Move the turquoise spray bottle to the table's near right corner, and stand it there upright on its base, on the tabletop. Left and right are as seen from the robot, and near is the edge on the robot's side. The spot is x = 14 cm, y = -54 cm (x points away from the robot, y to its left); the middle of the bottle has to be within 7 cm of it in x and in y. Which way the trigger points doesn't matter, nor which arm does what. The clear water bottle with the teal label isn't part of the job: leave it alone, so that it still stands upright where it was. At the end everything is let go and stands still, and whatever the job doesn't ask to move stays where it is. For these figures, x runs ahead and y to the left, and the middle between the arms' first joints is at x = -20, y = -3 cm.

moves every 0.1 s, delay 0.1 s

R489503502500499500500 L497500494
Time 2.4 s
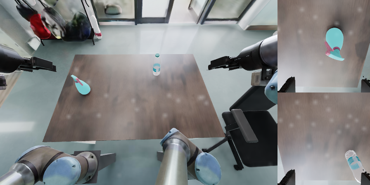C561 R587586329497588548400499497088 L406585324500588548400501497087

R479505503499497500500 L494500487
R462509505499494499500 L489500476
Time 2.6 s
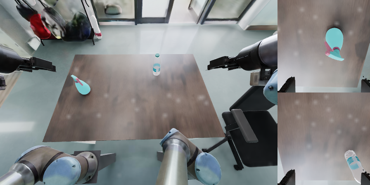C561 R585586330497588548400499496088 L405585322500588548400501497087

R453511507498493499500 L486501470
R439515509498492499500 L484501465
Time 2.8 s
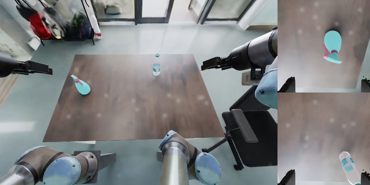C561 R577588331495588547400499492088 L403584318500588548400501497087

R433517510497491499500 L484501465
R428518510498490498500 L484500465
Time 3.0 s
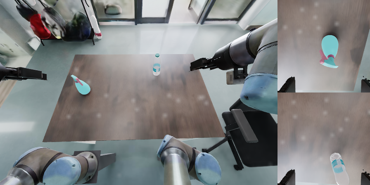C561 R566591332494589545401500487088 L400585312500588548400501497087

R428518511498490498500 L484500466
R428518510498490499500 L487500472
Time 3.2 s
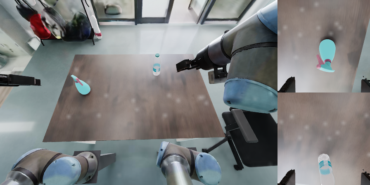C561 R553594334492590544402501480088 L397585305500588548400501497087

R428518510497490499500 L490501478
R428517510497490499500 L495501489
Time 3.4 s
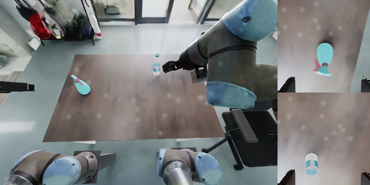C561 R540597336490590542403501474088 L395584300500588548400501497087

R428516511497490498500 L498501495
R428517511498490498500
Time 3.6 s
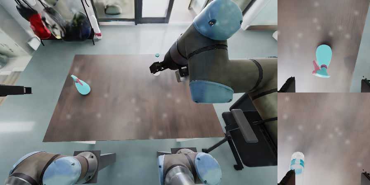C561 R526601338488591539405501468088 L394585298500588548400501497087

R428516511498490498500
R428517511498490499500
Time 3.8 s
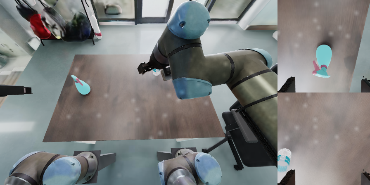C561 R513604340487592537408502462088 L394585298500588548400501497087

R428517511498490499500
R428518511498490499500
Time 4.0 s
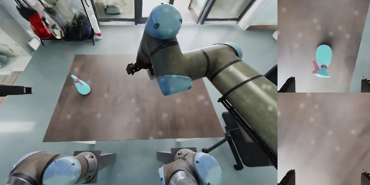C561 R500607342485593535410502456088 L394585298500588548400501497087

R428517510498490498500
R428517511497490499500
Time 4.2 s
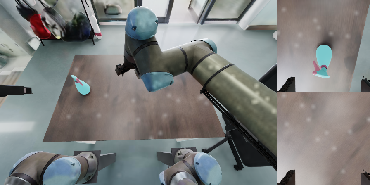C561 R487610344484593532413502450088 L394585298500588548400501497087

R427517510497490499500
R428517511497490499500
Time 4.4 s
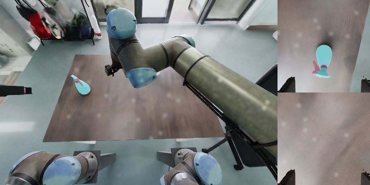C561 R473613346482594530417502445088 L394585298500588548400501497087

R428518510498490498500
R428518511498490498500
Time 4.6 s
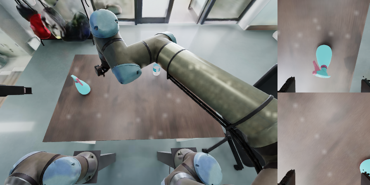C561 R460616348481594527421501439088 L394585298500588548400501497087

R428518510498490498500
R428518510497490499500
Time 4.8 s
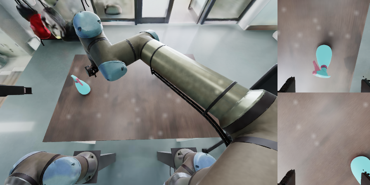C561 R447620350481595525425502434088 L394585298500588548400501497087

R428518510497490499500
R428519510497489499500
